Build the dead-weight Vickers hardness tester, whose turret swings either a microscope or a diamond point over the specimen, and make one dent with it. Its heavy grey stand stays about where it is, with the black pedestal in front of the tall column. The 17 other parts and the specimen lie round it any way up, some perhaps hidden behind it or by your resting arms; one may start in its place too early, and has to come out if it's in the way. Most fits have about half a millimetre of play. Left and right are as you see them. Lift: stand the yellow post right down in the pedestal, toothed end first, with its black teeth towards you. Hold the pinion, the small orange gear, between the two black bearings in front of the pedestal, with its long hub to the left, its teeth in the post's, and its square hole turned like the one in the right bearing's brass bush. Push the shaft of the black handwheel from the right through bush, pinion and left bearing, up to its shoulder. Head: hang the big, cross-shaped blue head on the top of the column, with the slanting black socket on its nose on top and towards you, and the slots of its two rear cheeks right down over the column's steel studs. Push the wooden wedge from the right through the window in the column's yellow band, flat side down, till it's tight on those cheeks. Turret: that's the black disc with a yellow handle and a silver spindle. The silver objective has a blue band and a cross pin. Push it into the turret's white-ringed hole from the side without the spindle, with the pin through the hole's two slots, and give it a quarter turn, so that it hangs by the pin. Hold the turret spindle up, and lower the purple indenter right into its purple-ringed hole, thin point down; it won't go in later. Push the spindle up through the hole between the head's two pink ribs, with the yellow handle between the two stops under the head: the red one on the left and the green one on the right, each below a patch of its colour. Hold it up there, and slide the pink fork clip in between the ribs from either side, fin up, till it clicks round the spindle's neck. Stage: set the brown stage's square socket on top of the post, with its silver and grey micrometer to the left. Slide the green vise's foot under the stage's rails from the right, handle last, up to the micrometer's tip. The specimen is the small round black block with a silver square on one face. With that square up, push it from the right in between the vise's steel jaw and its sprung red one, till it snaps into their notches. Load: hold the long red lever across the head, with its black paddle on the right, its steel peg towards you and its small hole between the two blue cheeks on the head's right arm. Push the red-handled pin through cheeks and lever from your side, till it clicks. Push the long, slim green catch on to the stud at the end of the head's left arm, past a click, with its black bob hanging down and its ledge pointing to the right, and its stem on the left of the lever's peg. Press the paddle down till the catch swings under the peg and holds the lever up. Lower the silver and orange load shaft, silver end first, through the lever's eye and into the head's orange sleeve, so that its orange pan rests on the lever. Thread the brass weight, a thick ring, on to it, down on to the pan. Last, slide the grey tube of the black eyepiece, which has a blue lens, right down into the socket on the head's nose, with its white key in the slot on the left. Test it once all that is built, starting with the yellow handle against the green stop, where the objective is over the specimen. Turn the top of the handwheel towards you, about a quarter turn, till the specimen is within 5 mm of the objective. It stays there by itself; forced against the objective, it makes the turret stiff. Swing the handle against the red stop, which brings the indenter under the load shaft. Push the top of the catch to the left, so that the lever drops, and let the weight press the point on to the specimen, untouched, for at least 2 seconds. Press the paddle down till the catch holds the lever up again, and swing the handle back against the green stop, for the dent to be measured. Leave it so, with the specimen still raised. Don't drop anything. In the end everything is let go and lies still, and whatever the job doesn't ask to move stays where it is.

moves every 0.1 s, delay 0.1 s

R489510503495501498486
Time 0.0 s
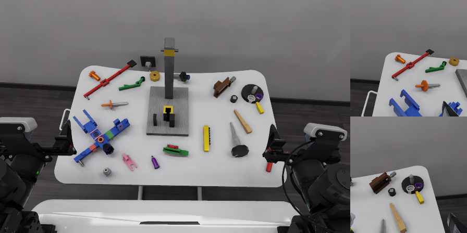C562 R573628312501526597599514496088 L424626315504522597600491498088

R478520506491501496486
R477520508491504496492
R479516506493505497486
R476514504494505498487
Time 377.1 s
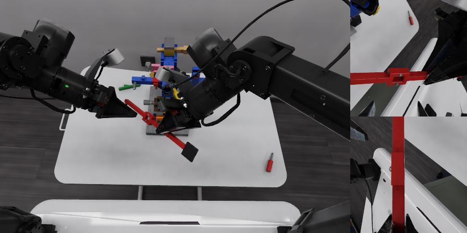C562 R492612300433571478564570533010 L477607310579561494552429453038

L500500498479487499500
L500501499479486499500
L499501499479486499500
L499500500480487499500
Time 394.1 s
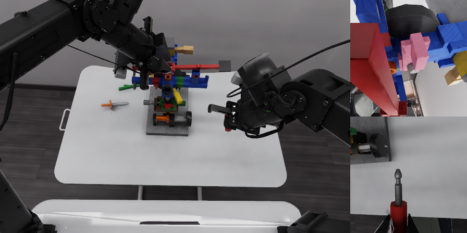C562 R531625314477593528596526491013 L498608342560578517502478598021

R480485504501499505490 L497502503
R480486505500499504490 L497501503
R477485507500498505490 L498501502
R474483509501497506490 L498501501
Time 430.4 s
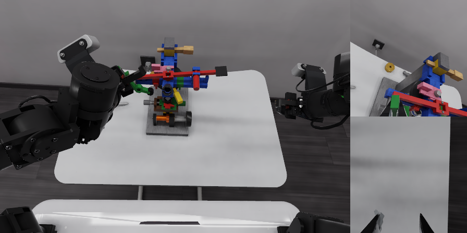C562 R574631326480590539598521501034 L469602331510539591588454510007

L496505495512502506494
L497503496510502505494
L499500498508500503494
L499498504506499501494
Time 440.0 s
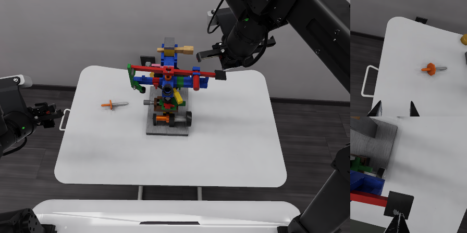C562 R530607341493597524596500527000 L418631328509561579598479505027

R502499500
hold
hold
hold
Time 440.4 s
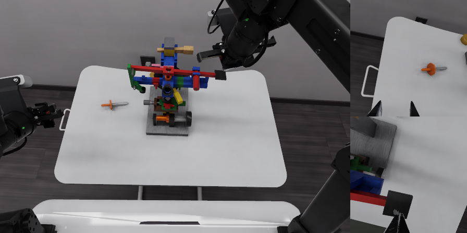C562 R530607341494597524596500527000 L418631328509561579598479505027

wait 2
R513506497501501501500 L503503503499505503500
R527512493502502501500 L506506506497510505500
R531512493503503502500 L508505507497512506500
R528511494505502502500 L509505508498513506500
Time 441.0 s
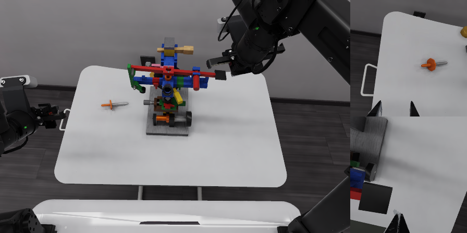C562 R540611338495597525597499524000 L420633329513564575599483497027

R528514494505501502500 L509507507497514506500
R526515493504501502500 L509506507498514506500
R526515494504501502500 L509505507498514506500
R526517492504501502500 L510506507497514506500
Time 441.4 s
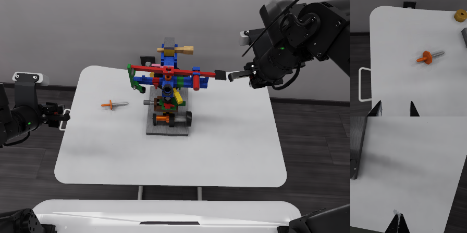C562 R551617334496596528598498521000 L422636332520569570598490482027

R525516492504500502500 L510506507497514505500
R526516493504501502500 L510507507497514505500
R526517493505501502500 L510507507497514506500
R525516492504501502500 L510507507497514506500
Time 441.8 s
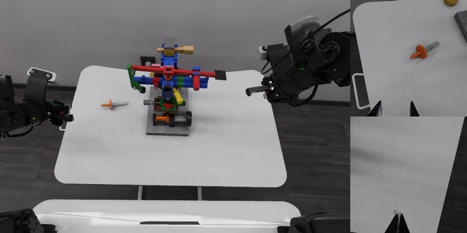C562 R563624330495595531598499518000 L426639334527573563594495466027

R525515492505501502500 L510507507496514506500
R527516492505502501500 L510508508496514506500
R526515492505503501500 L510507507496513505500
R514508497504501501500 L510509509496515506500
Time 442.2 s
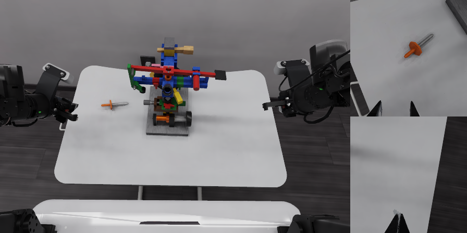C562 R574631326497594535599499513000 L429642338531578554587499451027

R502502502503499501500 L512510511495518507500
R497499503 L513512512494520508500
R497499502 L512513511494520509500
R497500501 L511515511494520509500
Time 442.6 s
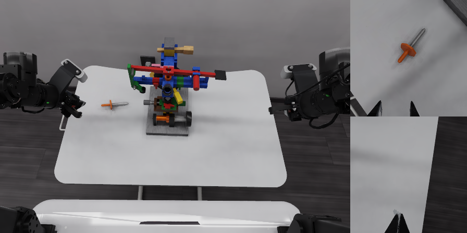C562 R575631326497593537599498513000 L432646342534584543576503435027

R497500501 L510516511493520510500
R498500501 L509516511493520510500
L509517510493520509500
L508519509494519509500
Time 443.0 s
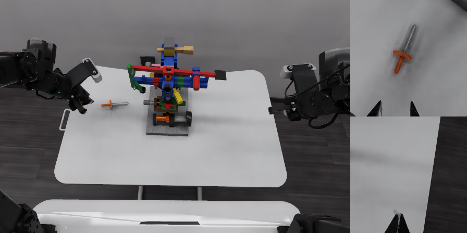C562 R575631326496593537599499514000 L436652349533591526554504416027

L507519508494518508500
L505513504495513506500
L504511502496509504500
L504510501497507503500
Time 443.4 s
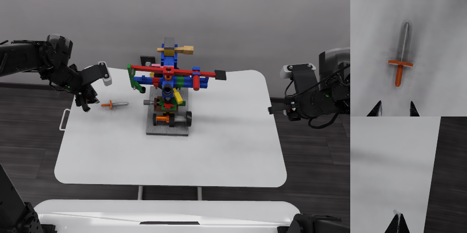C562 R575631326496593537599499514000 L439658352531594516539503408027

L503511501498506503500
L503508500498505502500
L502507501498504502500
L503507501498504502500
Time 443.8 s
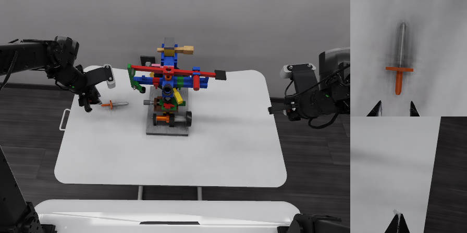C562 R575631326496593538599499514000 L440661353529595512532502405027

L502507500498504502500
L502506500498504502500
L501504499498502502500
L501502498
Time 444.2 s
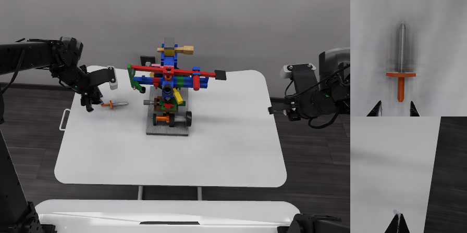C562 R575631326496593537599499514000 L441664354528595510528502404027

L501500497
L500500498
L500500497
L500500497
L500500498
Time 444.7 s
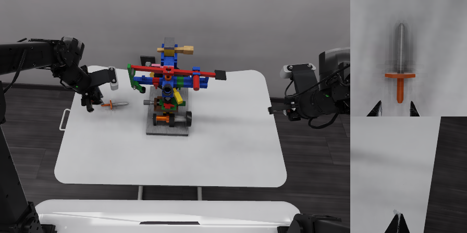C562 R575631326496593537599499514000 L441664354528596509528501404027

hold
hold
hold
L503510501
L507521502
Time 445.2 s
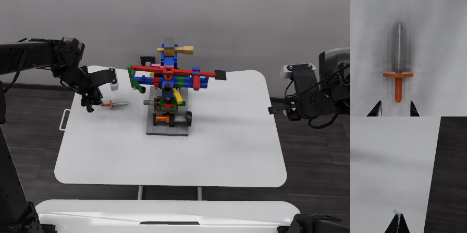C562 R575631326496593537599499514000 L441665354527596509527501404027

L507523502
L505518502
L503509503
L502506502
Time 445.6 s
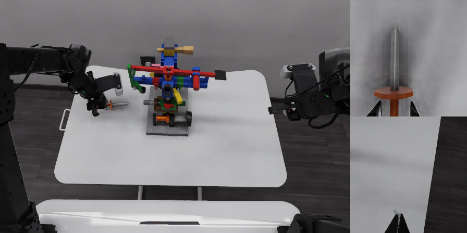C562 R575631326496593537599499514000 L443671354527596508527501404027

L501503501500500499494
L500502501500500499494
hold
hold
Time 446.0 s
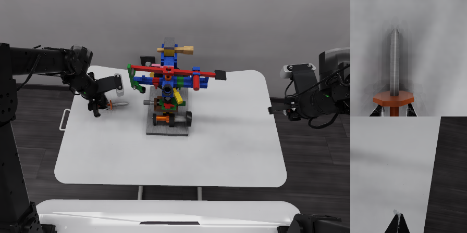C562 R575631326496593537599499514000 L443672354527596508527500404022

hold
hold
L501500500500500499478
L500500500500500500478
L500500500500500500490
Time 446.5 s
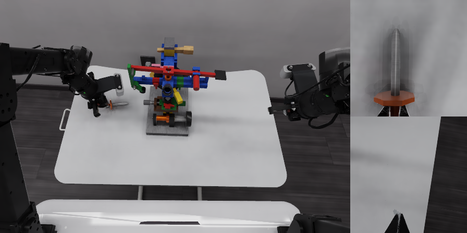C562 R575631326496593537599499514000 L443672354528596508527500404007

L500500500500500500493
L500500500500500500493
L500500500500500500493
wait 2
L500489500
L499477500
L499469499
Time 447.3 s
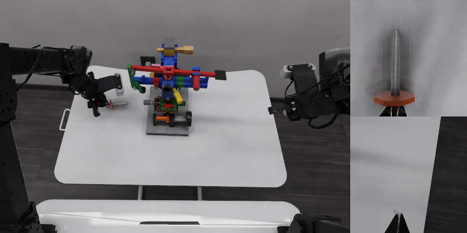C562 R575631326496593537599499514000 L443670354528596508527500404007

L499466500
L499479498
L500490497
L500497497
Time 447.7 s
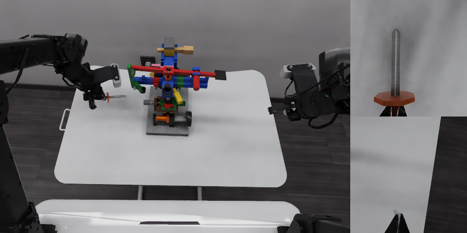C562 R575631326496593538599499514000 L443662355528596508528500404007

L500498498
L500497499
L500497499
L500498499
hold
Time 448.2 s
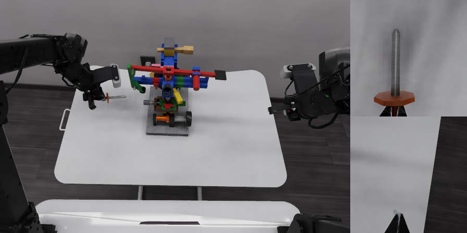C562 R575631326496593538599499514000 L443661354528596508528500404007

hold
hold
L506498486499503502493
L511496472497506505493
L514494465497508507493
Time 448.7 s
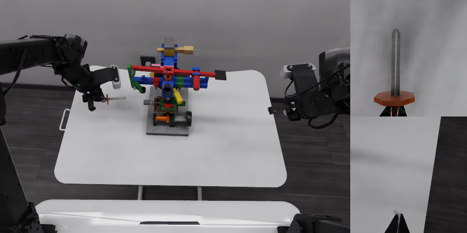C562 R575631326496593538599499514000 L445660349526596506525499403007

L509496475498506505493
L504497475498506506493
L504497470498507507493
L507496463497509508493
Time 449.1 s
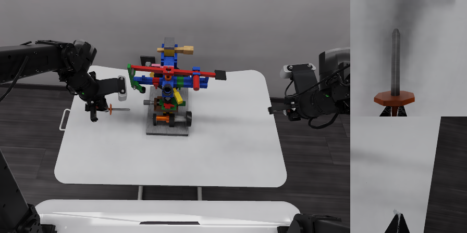C562 R575631326496593538599499514000 L448658338521598501516497401007

L505498474498506506493
L501498474498506507493
L500498469498507508493
L502497462498509509493
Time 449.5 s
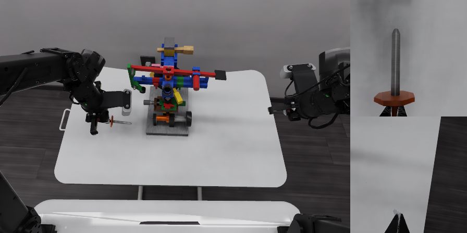C562 R575631326496593538599499514000 L451656327514599496507495400007

L501498473499507507493
L498497474499507508493
L497497469499509509493
L497496462499511510493
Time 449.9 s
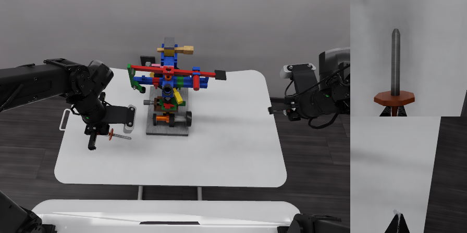C562 R575631326496593538599499514000 L452654315505600494496495400007

L496494462500513512493
L494492463501514513493
L494494473501511510493
L494491477502511511493
